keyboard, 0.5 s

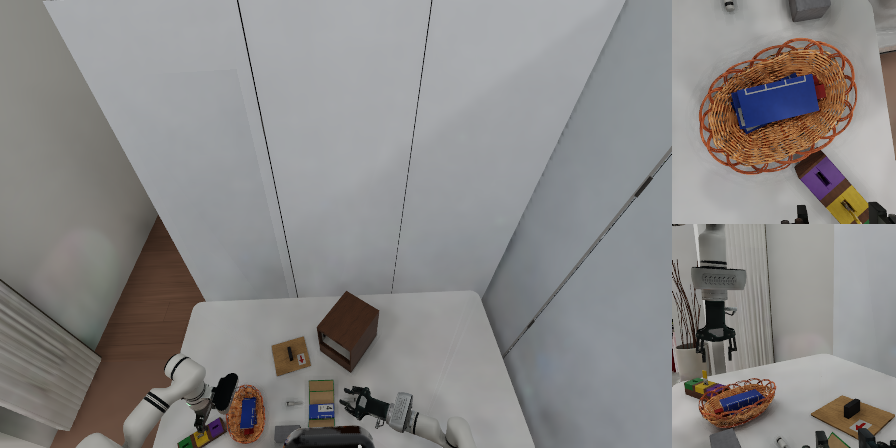R -2 1132 339, -90 21 38, 39 0 92, 29. L -426 1148 293, -10 99 -6, -12 -7 -99, 54. Camera 1271, -2 72 69, 100 3 0

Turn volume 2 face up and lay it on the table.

L> d57 r27 w47 k2 e48 l5
